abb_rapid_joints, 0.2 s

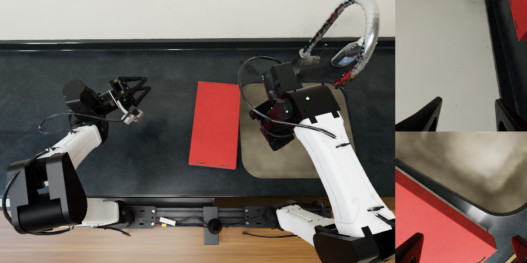R joints 14 84 80 -78 1 73, 265 -187 184, 11 1 -99, -85 -52 -10, 77. L joints 11 97 43 41 68 103, 405 170 189, 54 -84 -9, -3 8 -100, 50. Camera 90 1 780, 26 1 -96, 0 -100 -1
T_ROB_R: MoveAbsJ [14.2,84.1,79.6,-78.4,0.7,72.7], vmax, fine, tool0;
T_ROB_R: g_MoveTo 76.6;
T_ROB_L: MoveAbsJ [11.3,97.4,43.5,41.2,67.5,103.4], vmax, fine, tool0;
T_ROB_L: g_MoveTo 50.4;

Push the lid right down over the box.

T_ROB_R: MoveAbsJ [13.6,82.7,79.8,-78.6,-0.3,72.2], vmax, fine, tool0;
T_ROB_R: g_MoveTo 77.0;
T_ROB_L: MoveAbsJ [11.3,97.7,43.5,41.2,67.4,103.4], vmax, fine, tool0;
T_ROB_L: g_MoveTo 49.9;
